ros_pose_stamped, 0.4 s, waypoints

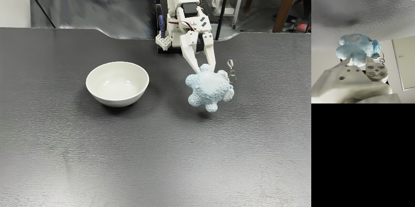R 224 50 91, 89 16 -42, -9 98 19, 16. Camera 674 -71 416, -73 2 -68, 1 100 2
pose: {position: {x: 0.2237, y: 0.0504, z: 0.0905}, orientation: {x: 0.013, y: 0.842, z: 0.104, w: 0.529}}
gripper: {position: 0.0156}

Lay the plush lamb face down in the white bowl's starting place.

pose: {position: {x: 0.1801, y: 0.0908, z: 0.0909}, orientation: {x: -0.101, y: 0.864, z: 0.139, w: 0.474}}
gripper: {position: 0.0000}
